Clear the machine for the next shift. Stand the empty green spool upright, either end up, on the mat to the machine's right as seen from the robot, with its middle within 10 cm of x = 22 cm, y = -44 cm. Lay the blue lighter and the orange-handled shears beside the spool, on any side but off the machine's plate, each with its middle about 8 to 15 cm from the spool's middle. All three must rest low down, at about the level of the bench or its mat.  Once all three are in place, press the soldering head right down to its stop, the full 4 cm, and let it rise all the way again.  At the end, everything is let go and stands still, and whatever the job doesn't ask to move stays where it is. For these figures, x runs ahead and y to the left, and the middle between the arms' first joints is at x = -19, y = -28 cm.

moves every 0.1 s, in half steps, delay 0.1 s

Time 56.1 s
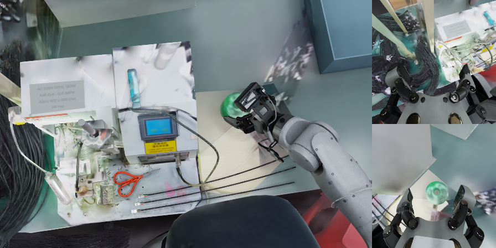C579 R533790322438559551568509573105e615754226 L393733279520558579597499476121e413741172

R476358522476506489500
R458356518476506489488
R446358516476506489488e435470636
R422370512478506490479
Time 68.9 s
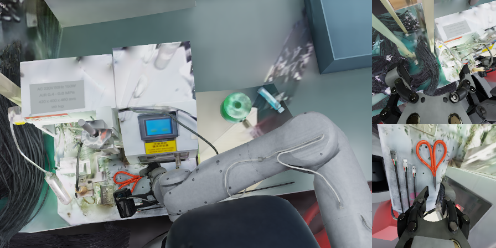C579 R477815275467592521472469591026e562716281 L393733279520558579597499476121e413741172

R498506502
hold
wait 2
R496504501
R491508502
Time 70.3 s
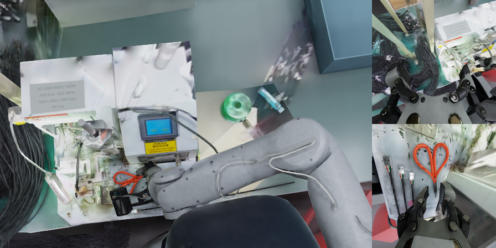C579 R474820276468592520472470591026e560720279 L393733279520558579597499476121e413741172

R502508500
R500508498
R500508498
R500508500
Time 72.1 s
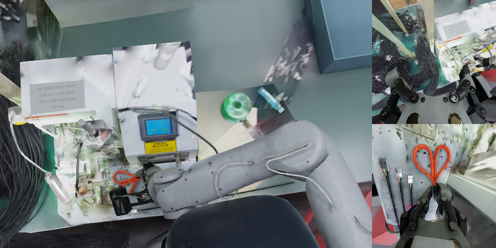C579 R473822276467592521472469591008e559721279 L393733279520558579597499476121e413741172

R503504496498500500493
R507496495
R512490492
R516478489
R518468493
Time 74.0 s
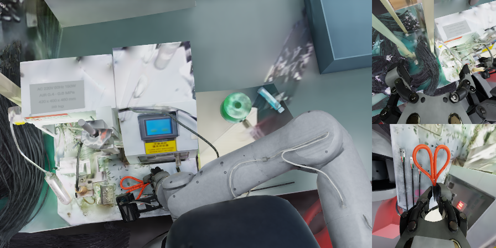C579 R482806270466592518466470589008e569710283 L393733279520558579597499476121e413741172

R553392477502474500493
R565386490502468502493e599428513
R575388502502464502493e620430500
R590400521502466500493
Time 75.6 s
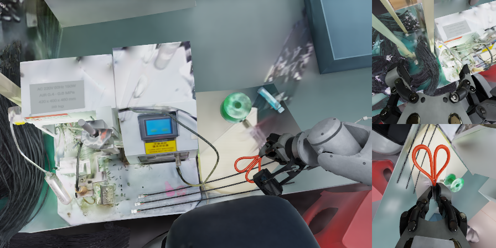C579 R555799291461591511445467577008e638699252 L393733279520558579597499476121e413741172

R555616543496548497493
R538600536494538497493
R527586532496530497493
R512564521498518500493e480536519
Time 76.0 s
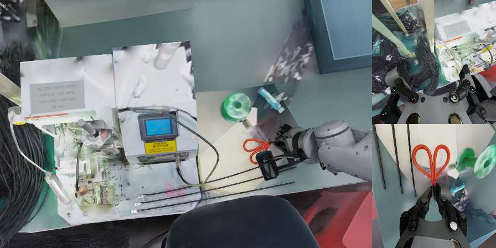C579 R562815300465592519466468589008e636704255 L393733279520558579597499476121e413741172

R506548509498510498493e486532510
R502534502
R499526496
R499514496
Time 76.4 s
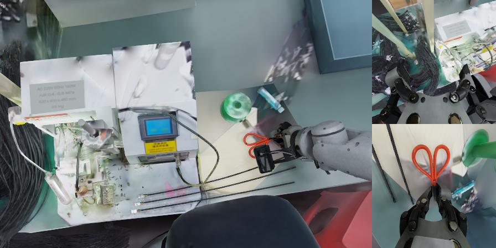C579 R563822301467592521470469590008e633709257 L393733279520558579597499476121e413741172

R499506496
R498502498498500500514
R498502498498500500506
hold
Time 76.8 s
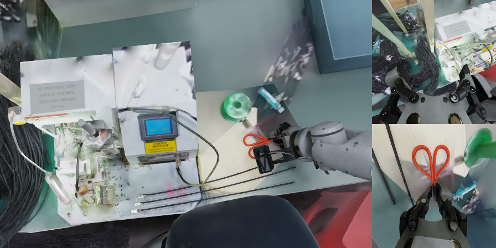C579 R563822301467592520470470590015e633709258 L393733279520558579597499476121e413741172

hold
hold
hold
hold
R500496500500500500513
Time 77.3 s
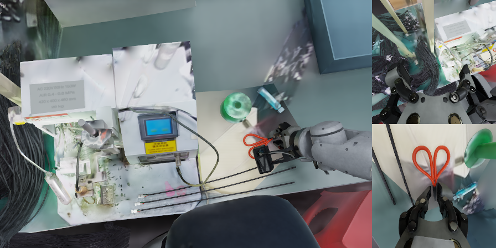C579 R563822301467592520470470591016e633709258 L393733279520558579597499476121e413741172

R500492500500500500513
R500492500500500500508
R502496500
hold
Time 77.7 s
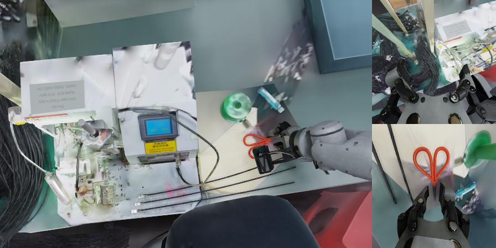C579 R563822301467592520470470591025e633709257 L393733279520558579597499476121e413741172

hold
R500488498
R499478494498500502500
R487458473493502505500
R478442457489506506500
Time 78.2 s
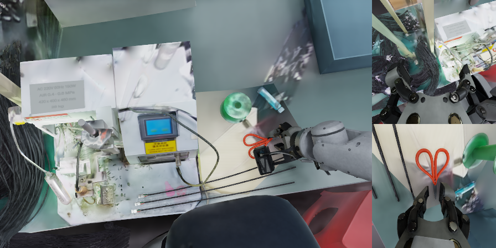C579 R562816296466593516472473592025e635707255 L393733279520558579597499476121e413741172

R457426439482506511500
R444420428479506514500
R430418430479506514500
R424422431477508514500
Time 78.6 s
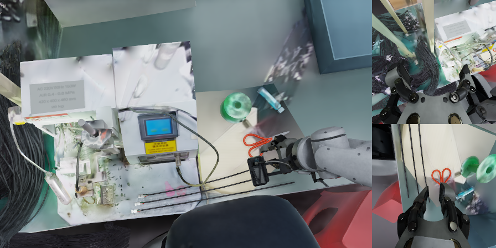C579 R552803283460591504478486596025e638704252 L393733279520558579597499476121e413741172

R410424440481506517500e495506505
R402428447483504517500e486512518
R393436451484504519493
R388440458488504520493
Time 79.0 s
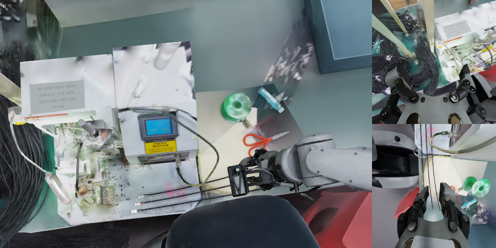C579 R533788273449586495485497599023e635705255 L393733279520558579597499476121e413741172

R382446467492504519489
R377450475496504520493
R374456478500506522492e437544551
R370460479503510525495e430558546
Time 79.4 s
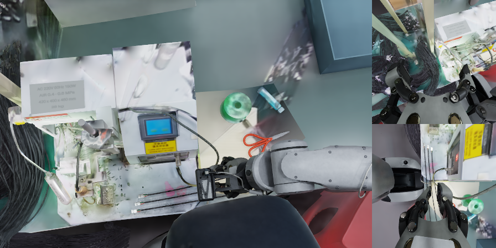C579 R509778269437577497492497600011e625710265 L393733279520558579597499476121e413741172

R370464477504516523489
R370464479502518523492
R369460483500518522500
R370460490498518522500e392566524
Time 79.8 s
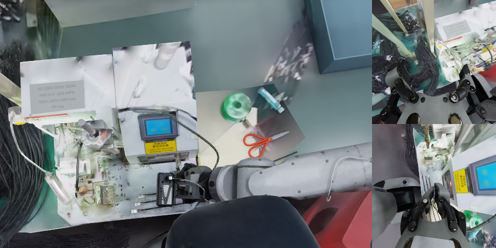C579 R484771268426567509508495600000e608720273 L393733279520558579597499476121e413741172

R375462495497516518500e392562512
R380466498493516515500
R402474502494512511500
R420482505496508509500
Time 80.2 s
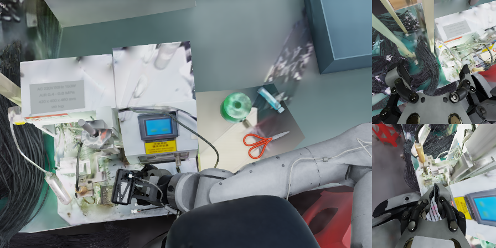C579 R461764269421559517520499598000e589729276 L393733279520558579597499476121e413741172

R446492504497504506500
R465496502
R484500501
R494500501
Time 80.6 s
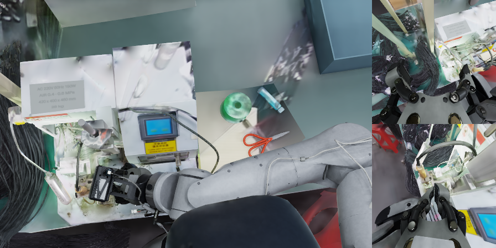C579 R454763270420558517522501598000e581730277 L393733279520558579597499476121e413741172

R498498500
R498498500
R486500501
R473502501
R453504503
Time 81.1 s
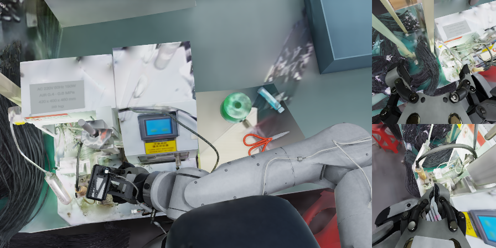C579 R450764271420558518522501598000e577731276 L393733279520558579597499476121e413741172

R436504506
R451516503
R470530498
R490544498
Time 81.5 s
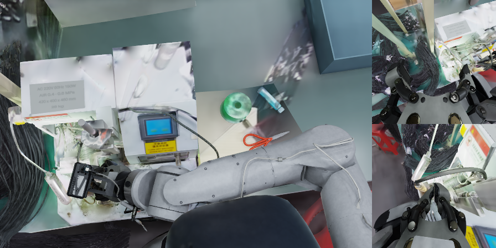C579 R442767272420557517522501598000e571732275 L393733279520558579597499476121e413741172

R496546497
R503552496
R505556497
R505548497
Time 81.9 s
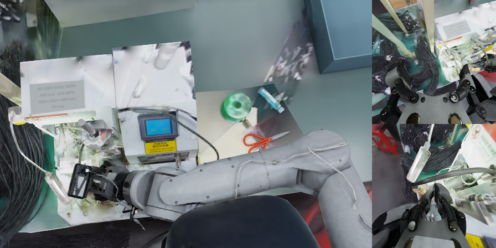C579 R441774272419556518522501598000e570735273 L393733279520558579597499476121e413741172

R505542497e501522484
R505536497e501520486
R505532497
R505522497
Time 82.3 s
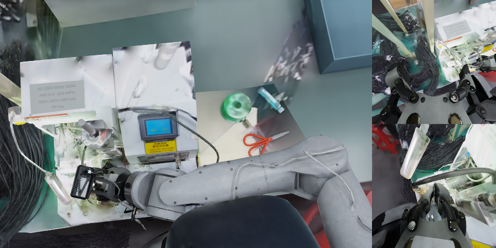C579 R441778272419555518522501598000e570738271 L393733279520558579597499476121e413741172

R507520497
R507520497497500493500
R507520497497500493500
R509520498
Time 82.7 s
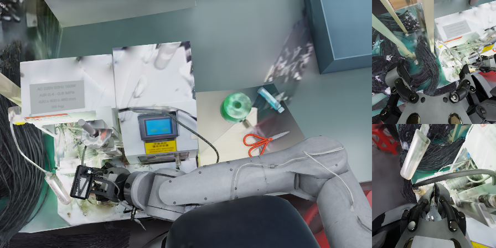C579 R441778272419556517522501598000e570738271 L393733279520558579597499476121e413741172

R509520498
R509520498
R509520498
R509508498
R509498498
R507478497
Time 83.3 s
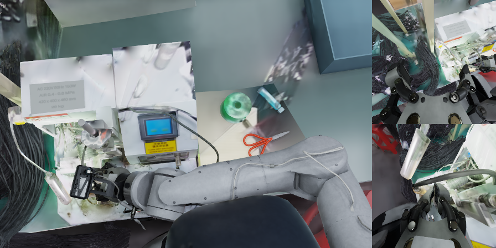C579 R441778271420557517521501598000e570737272 L393733279520558579597499476121e413741172

R504460501
R502452502
R501452504
R506452503
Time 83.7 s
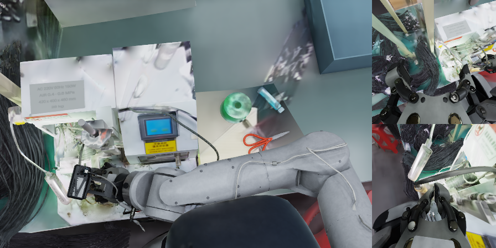C579 R442770271420558516521502598000e570735274 L393733279520558579597499476121e413741172

R508452501
R535462498e532496504
R558468497e555502502
R562482497
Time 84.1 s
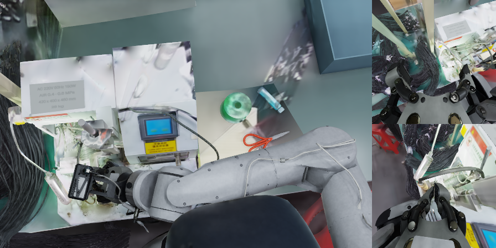C579 R448762270420558516521501598000e574732275 L393733279520558579597499476121e413741172

R551488498
R541494500500502500514
R535494500500500500512
R539494499500500500529
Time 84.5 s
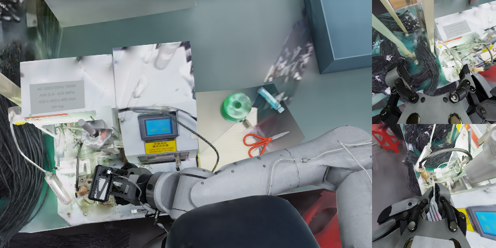C579 R456760269420558516521501598011e584732275 L393733279520558579597499476121e413741172

R547494497500500500522
R545496496500502500526
R539498499500502500516
R527500499500500500513
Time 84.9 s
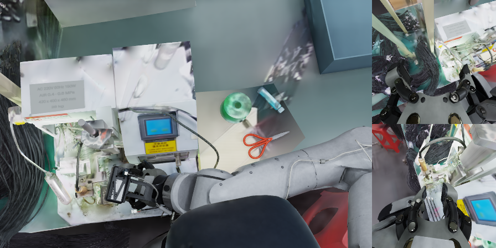C579 R465759268420558517521501598044e591731275 L393733279520558579597499476121e413741172

R516500499500500500506
R508500500
hold
hold
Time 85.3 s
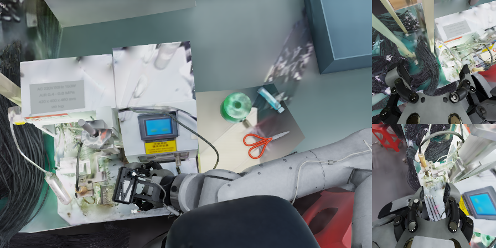C579 R467759268420558517521501598049e593731274 L393733279520558579597499476121e413741172

hold
hold
hold
hold
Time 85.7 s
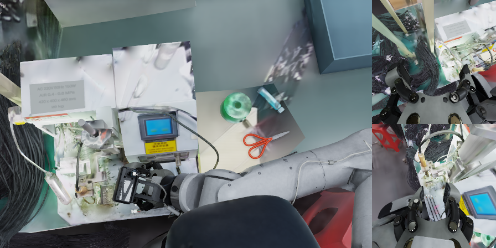C579 R467759268420558517521501598049e594731274 L393733279520558579597499476121e413741172

hold
hold
hold
hold
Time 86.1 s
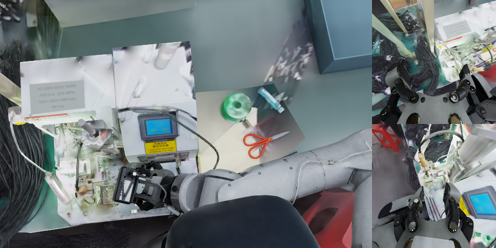C579 R467759268420558517521501598049e594731274 L393733279520558579597499476121e413741172

hold
hold
hold
hold
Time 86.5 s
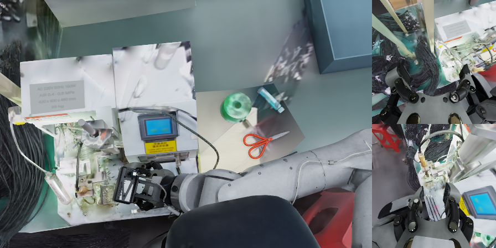C579 R467759268420558517521501598049e594731274 L393733279520558579597499476121e413741172

done
